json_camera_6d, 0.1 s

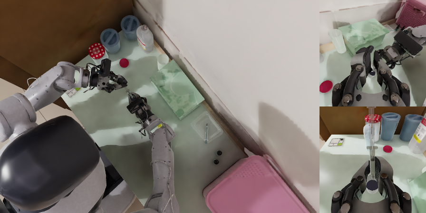R -133 -53 1377, -60 -75 27, 79 -60 7, 9. L -148 -94 1270, 97 12 23, -3 94 -34, 0. Camera 1471, 0 -16 -99
{"right": {"position": [-0.133, -0.053, 1.377], "rotation": [-0.112, -0.258, -0.960, 0.794, -0.604, 0.069], "gripper": 0.009}, "left": {"position": [-0.148, -0.094, 1.270], "rotation": [0.255, -0.322, -0.912, -0.033, 0.939, -0.341], "gripper": 0.000}}

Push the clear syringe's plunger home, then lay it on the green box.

{"right": {"position": [-0.134, -0.052, 1.378], "rotation": [-0.114, -0.259, -0.959, 0.792, -0.606, 0.070], "gripper": 0.000}, "left": {"position": [-0.149, -0.093, 1.272], "rotation": [0.262, -0.318, -0.911, -0.038, 0.940, -0.338], "gripper": 0.000}}
